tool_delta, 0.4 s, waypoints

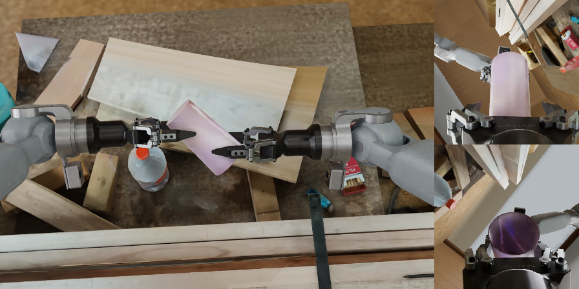R -2 934 344, -100 2 -2, 0 -78 -63, 71. L -43 918 369, 99 7 9, -11 85 51, 101. Camera 1297, 0 94 35, 100 0 0

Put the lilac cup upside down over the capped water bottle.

R500500500500500500459 L500499507500500500449
